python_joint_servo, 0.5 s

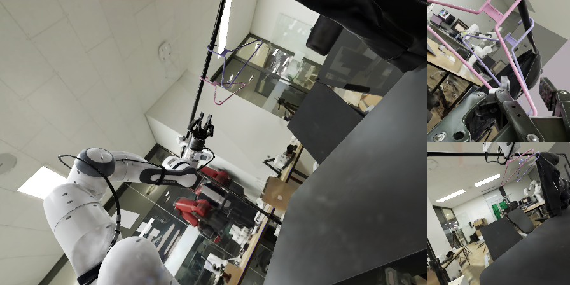R joints 14 14 16 -103 -103 90 -105, 693 81 615, 58 -80 15, -68 -37 64, 42. Camera -53 -562 327, 68 71 19, 48 -23 -85
arm.servo_j([0.252, 0.246, 0.281, -1.793, -1.801, 1.564, -1.824])
arm.gripper.move(0.042)

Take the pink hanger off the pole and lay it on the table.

arm.servo_j([0.234, 0.248, 0.255, -1.805, -1.902, 1.634, -1.883])
